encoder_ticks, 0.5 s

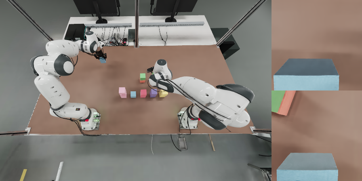R joints -47 -27 95 -138 37 135 -2, 328 -173 130, 1 -1 -100, 40 -91 1, 54. L joints -3 27 -8 -103 6 131 -17, 644 429 126, 0 1 -100, 8 -100 -1, 53. Camera -110 30 1031, 36 0 -93, -1 -100 0
1516,1744,3124,478,2463,3581,2022,54,2018,2350,1960,872,2112,3539,1850,53

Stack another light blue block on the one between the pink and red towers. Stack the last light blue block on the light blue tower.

1521,1746,3121,476,2462,3580,2024,14,2024,2342,1956,864,2100,3537,1855,12
